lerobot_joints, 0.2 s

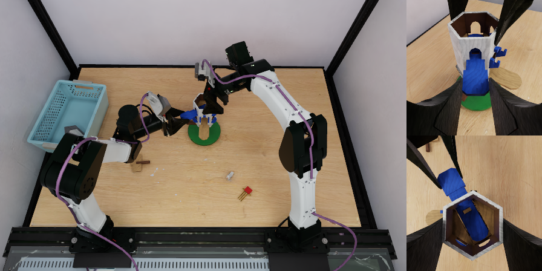R joints 24 123 115 -52 -47 -51, 417 -12 197, 3 81 -58, 100 -4 1, 70. L joints -18 101 39 61 44 1, 379 58 170, 47 -88 -2, -88 -47 -2, 34. Camera -152 0 963, 50 -1 -87, 0 -100 1
{"right_j1.pos": 23.6, "right_j2.pos": 122.6, "right_j3.pos": 114.8, "right_j4.pos": -51.9, "right_j5.pos": -46.9, "right_j6.pos": -51.4, "right_grip.pos": 78, "left_j1.pos": -18.0, "left_j2.pos": 101.1, "left_j3.pos": 39.4, "left_j4.pos": 61.0, "left_j5.pos": 43.7, "left_j6.pos": 1.1, "left_grip.pos": 38}

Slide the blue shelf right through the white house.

{"right_j1.pos": 23.9, "right_j2.pos": 122.7, "right_j3.pos": 114.5, "right_j4.pos": -52.0, "right_j5.pos": -46.6, "right_j6.pos": -51.2, "right_grip.pos": 66, "left_j1.pos": -18.6, "left_j2.pos": 102.0, "left_j3.pos": 40.9, "left_j4.pos": 59.9, "left_j5.pos": 43.2, "left_j6.pos": 1.1, "left_grip.pos": 0}
